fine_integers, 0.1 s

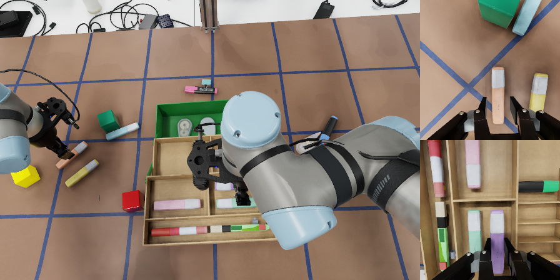R 348 -67 176, 1 0 -100, 100 2 1, 22. L 500 453 39, 0 0 -100, -69 -73 0, 39. Camera 183 -30 793, 41 4 -91, -1 -100 -5
34820,-6707,17573,21954,22432,74,2231,50034,45265,3923,-29186,11590,71,3880

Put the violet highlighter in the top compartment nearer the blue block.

34803,-6728,16338,21973,22444,61,0,50016,45249,1677,-29204,11598,102,3906
